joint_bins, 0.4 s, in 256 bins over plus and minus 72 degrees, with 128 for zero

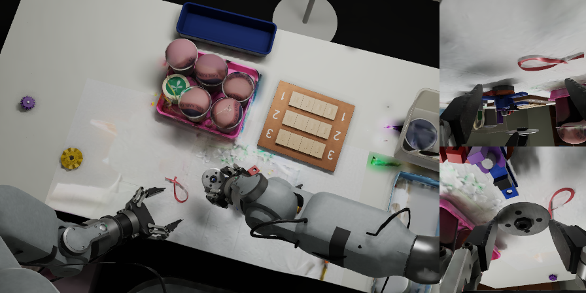R joints -16 66 -70 93 -114 38 -22, 334 106 94, 20 45 -87, -90 44 2, 53. L joints 15 -39 110 -88 124 35 28, 259 189 40, 54 -54 -64, 71 71 0, 79. Camera 142 42 1317, 22 6 -97, 26 -97 0

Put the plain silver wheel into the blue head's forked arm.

133 143 113 103 122 112 144 31 128 128 128 128 128 128 128 204
